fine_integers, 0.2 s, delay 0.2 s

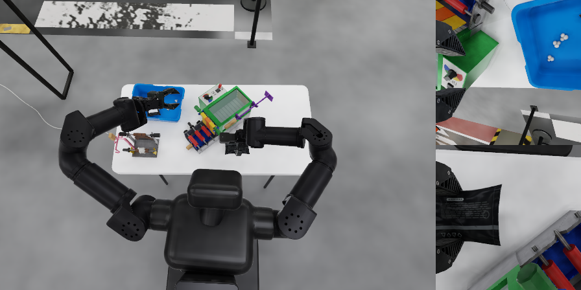R 415 -98 83, 6 12 -99, 99 9 7, 58. L 601 235 263, 53 -48 -70, 80 0 60, 48. Camera -40 -22 1294, 36 2 -93, 6 -100 0
41520,-9827,8312,-20893,-22887,-2000,5839,60098,23539,26300,17993,15116,1313,4809

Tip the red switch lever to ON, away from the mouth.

35128,-1482,9286,-16445,-26264,-2366,5150,56149,31370,26310,16656,16674,582,6951
